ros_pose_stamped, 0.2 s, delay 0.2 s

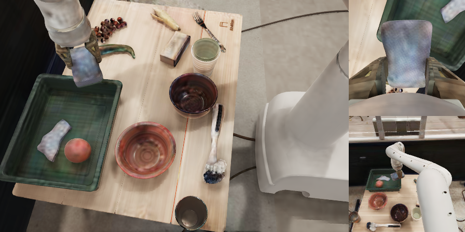R 717 44 177, 0 1 -100, 91 41 1, 60. Camera 423 479 760, 6 -46 -89, -99 -12 0
pose: {position: {x: 0.7170, y: 0.0442, z: 0.1774}, orientation: {x: 0.544, y: 0.839, z: 0.003, w: 0.000}}
gripper: {position: 0.0602}

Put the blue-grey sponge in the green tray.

pose: {position: {x: 0.7348, y: 0.1115, z: 0.0946}, orientation: {x: 0.571, y: 0.821, z: 0.001, w: -0.003}}
gripper: {position: 0.0498}
